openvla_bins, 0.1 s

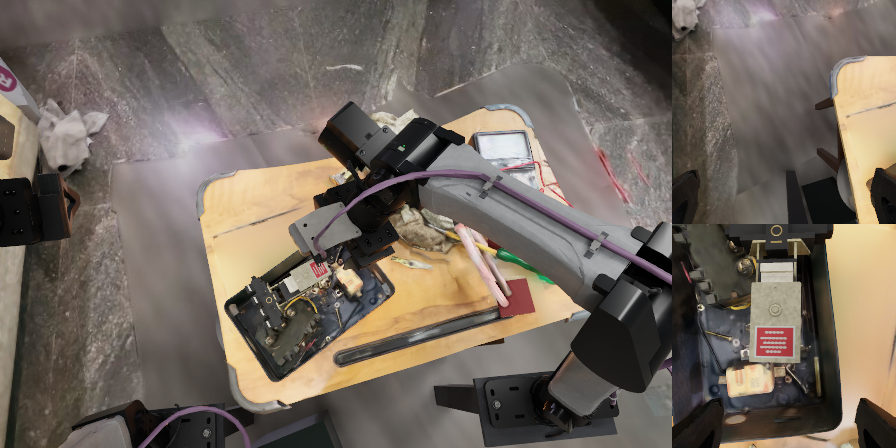R 2 29 680, -40 48 78, -51 -82 24, 66. L -352 -23 532, -3 -17 99, 100 -9 2, 90. Camera 798, 0 -33 -95

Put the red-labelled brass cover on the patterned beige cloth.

128 128 128 128 128 128 188 128 128 128 128 128 128 255
